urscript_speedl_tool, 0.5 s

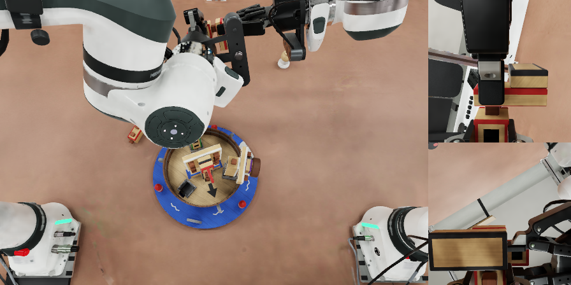R 18 447 430, -97 23 -5, -7 -49 -87, 31. L -24 451 417, 8 49 87, 22 84 -50, 32. Camera 849, 0 95 32, 100 0 0

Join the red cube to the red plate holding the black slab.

speedl(in_tool([0.000, 0.000, 0.000, 0.00, 0.00, 0.00]), a=5) # right
rq_move(255) # right
speedl(in_tool([0.011, -0.001, -0.001, 0.00, 0.00, 0.00]), a=5) # left
rq_move(254) # left
